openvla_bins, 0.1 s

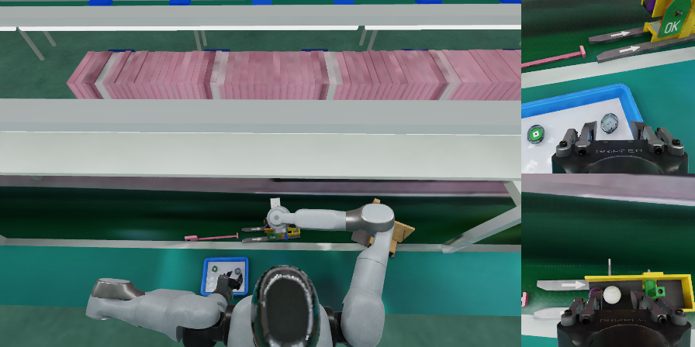R 64 242 1333, -1 23 97, 100 -7 3, 38. L -115 473 1276, 19 -7 98, 97 17 -17, 46. Camera 1383, -2 -57 -82

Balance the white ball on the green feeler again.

128 128 128 128 128 128 96 127 128 127 131 126 129 114
